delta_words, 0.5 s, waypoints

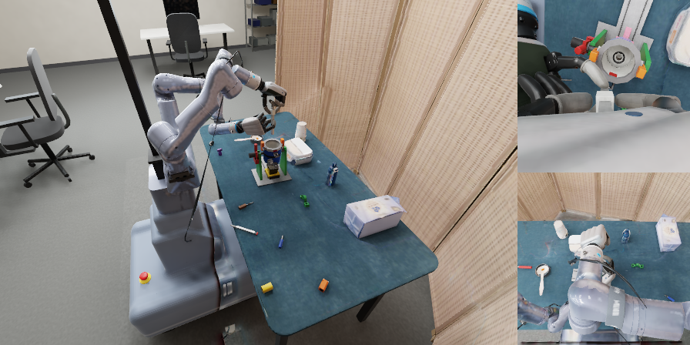R 58 508 1015, -14 99 -7, 83 16 53, 22, tips -7 109 108, -24 131 133, -28 82 82, -48 88 81, -64 89 70. L 60 544 1005, 81 -10 58, 54 -24 -81, 13, tips -17 110 101, -2 124 133, 8 89 66, 27 85 67, 45 85 61. Camera 873, -1 65 76, 100 1 0

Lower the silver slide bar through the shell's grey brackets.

R up 1 tipaway 0 close 8t501501498i500499500 L right 1 tipaway 0 close 13t500499501i500501500r500500500
